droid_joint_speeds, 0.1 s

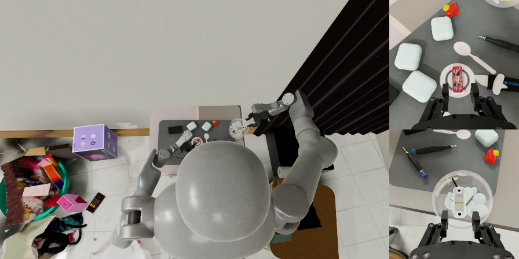R joints 66 39 -96 -32 44 -29 79, 468 -274 137, -10 66 -74, 99 15 0, 33. L joints 8 24 24 -101 0 30 -29, 380 55 78, 49 -59 -64, -76 -65 0, 29. Camera 5 48 1263, 36 -1 -93, -4 -100 -1

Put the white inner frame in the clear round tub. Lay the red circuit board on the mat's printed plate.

done
